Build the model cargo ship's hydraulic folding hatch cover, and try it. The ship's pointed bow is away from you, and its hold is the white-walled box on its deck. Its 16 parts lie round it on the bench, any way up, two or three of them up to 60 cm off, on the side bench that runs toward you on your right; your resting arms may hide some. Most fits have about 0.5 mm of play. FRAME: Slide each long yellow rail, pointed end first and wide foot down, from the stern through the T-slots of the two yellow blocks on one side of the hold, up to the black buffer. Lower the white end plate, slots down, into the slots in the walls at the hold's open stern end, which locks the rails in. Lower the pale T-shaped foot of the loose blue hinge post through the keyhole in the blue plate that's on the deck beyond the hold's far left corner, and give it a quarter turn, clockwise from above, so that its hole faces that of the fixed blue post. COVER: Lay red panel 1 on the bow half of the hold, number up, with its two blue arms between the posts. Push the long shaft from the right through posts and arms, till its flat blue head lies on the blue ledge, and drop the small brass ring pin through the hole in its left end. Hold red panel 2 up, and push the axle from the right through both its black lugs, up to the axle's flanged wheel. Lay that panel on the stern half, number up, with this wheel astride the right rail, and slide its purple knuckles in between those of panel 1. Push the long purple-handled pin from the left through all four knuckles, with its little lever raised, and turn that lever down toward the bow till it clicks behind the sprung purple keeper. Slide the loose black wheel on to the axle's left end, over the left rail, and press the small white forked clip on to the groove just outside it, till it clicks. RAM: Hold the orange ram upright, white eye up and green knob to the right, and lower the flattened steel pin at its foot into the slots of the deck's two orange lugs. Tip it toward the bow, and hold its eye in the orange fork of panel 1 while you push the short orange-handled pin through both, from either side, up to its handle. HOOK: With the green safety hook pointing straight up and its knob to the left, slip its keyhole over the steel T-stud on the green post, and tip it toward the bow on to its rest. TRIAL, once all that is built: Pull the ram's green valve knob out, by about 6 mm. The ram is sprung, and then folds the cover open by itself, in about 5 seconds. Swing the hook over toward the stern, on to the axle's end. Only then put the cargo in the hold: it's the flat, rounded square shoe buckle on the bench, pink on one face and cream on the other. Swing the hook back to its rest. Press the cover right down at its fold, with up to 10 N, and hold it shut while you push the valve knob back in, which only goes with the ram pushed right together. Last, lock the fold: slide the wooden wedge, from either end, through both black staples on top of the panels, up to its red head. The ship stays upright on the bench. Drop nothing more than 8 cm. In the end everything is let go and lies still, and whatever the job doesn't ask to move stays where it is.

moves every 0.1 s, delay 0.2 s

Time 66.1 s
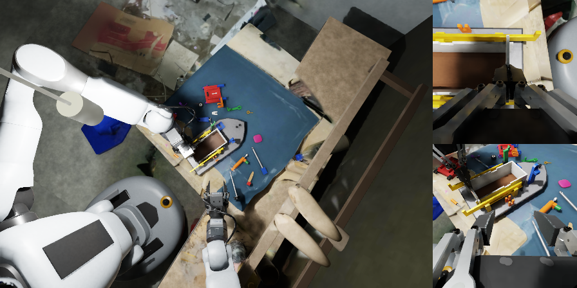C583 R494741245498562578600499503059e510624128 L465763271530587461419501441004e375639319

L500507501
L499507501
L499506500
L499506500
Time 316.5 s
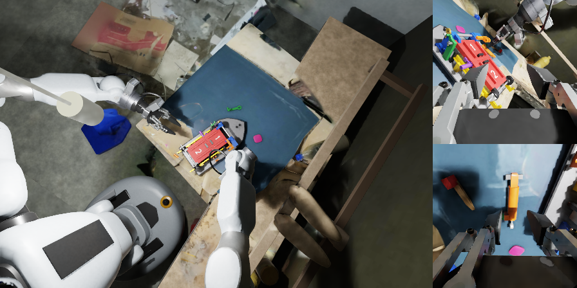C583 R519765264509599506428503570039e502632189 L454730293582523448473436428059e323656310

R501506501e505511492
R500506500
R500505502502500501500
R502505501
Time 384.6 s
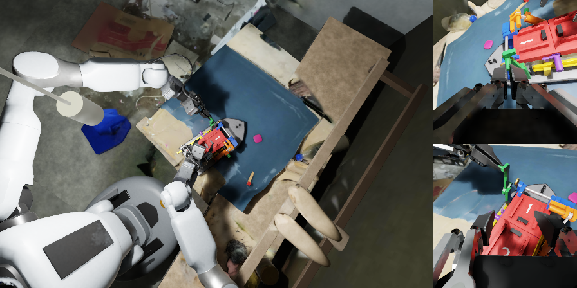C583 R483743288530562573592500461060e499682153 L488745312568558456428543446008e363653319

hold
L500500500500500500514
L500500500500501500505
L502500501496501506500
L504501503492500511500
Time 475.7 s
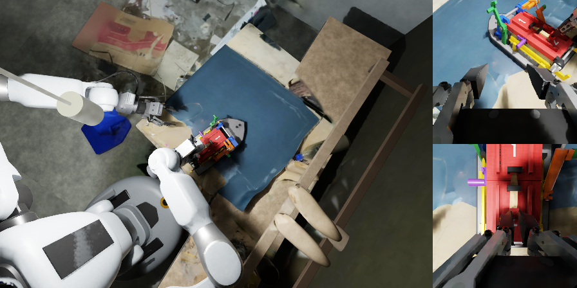C583 R476755277532592523561499421011e499653191 L450742310576564489485501401059e318642309

R506499505
R506499504
R505499504
R506499505
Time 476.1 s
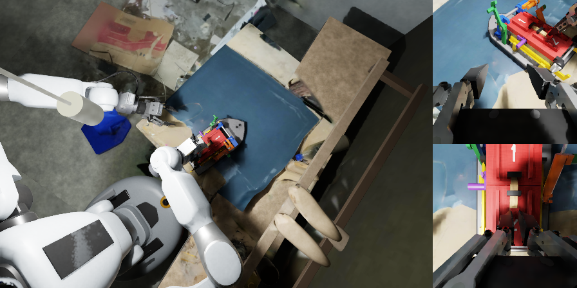C583 R478755278532592523561499421011e499653191 L450742310576564489485501401059e318642309

R507499506e500504498
R508499506e500505497
R506499505
R506499504
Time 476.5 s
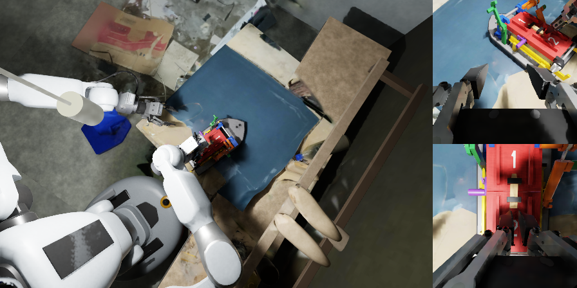C583 R480755280532592523561499421011e499654191 L450742310576564489485501401059e318642309

R505499504
R505499504
R505499504
R504499503
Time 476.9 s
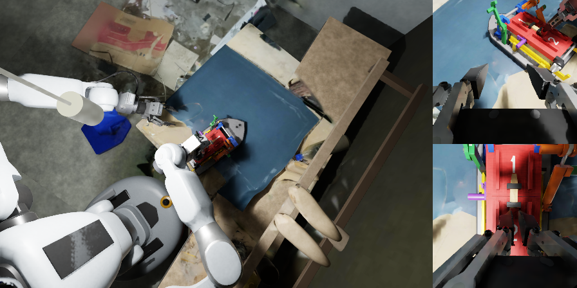C583 R481755281532592523561499421011e499654191 L450742310576564489485501401059e318642309

R500500500
hold
hold
hold
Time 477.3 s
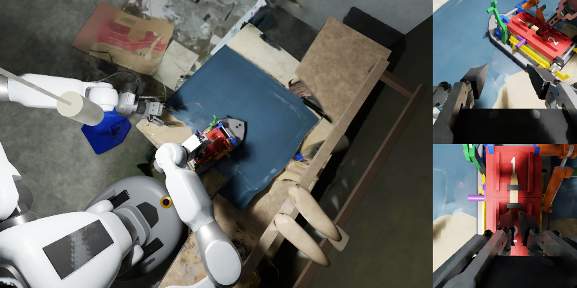C583 R481755281532592523561499421011e499654191 L450742310576564489485501401059e318642309

hold
R501500500500500500514
R501500500500500500508
R500500500500500500505
hold
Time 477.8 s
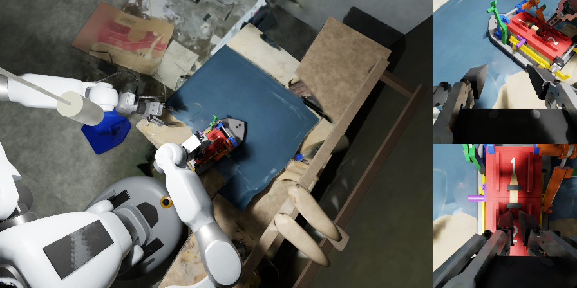C583 R482755281532592523561499421019e499654191 L450742310576564489485501401059e318642309

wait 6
R497490499
R493480496
R493469497500500500540
R493464497500499500540
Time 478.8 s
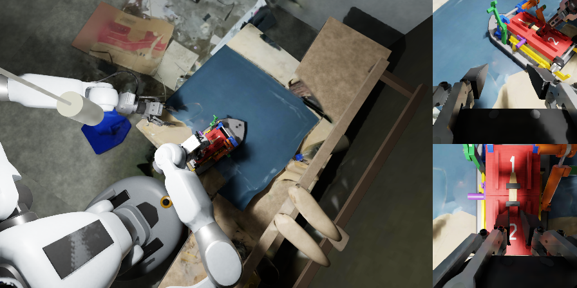C583 R480751280532592523561498421019e499652190 L450742310576564489485501401059e318642309

R495458498501499500530
R495455497501500500511
R496461499
R496470500
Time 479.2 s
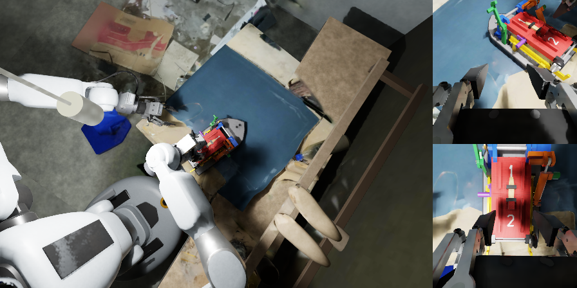C583 R478736278532592522561498421059e501646189 L450742310576564489485501401059e318642309

R499485499
R501494500e500492500
Re500494501
hold
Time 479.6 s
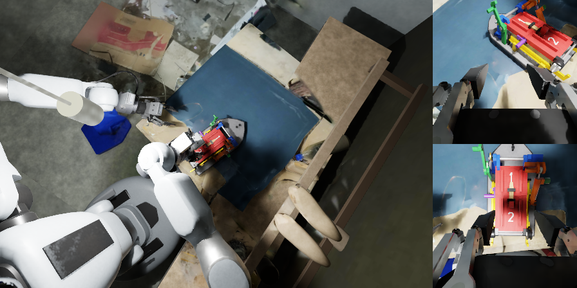C583 R476728278532592523561499421059e502641189 L450742310576564489485501401059e318642309

hold
hold
hold
hold
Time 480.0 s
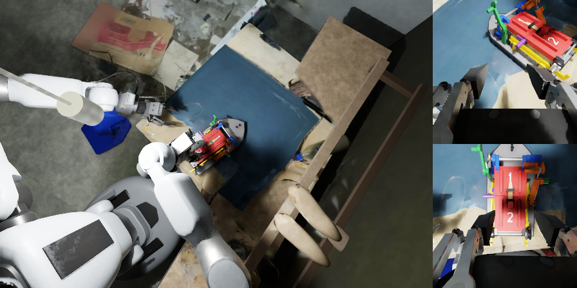C583 R477728278532592523561499421059e502640189 L450742310576564489485501401059e318642309

hold
hold
hold
hold
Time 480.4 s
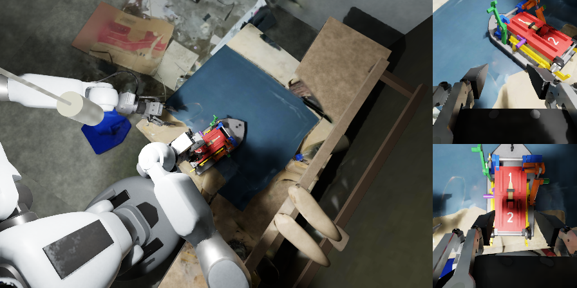C583 R477728278532592523561499421059e502640189 L450742310576564489485501401059e318642309

hold
hold
hold
hold
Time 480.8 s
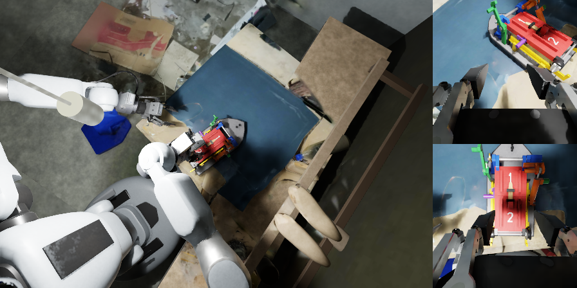C583 R477728278532592523561499421059e502640189 L450742310576564489485501401059e318642309

done
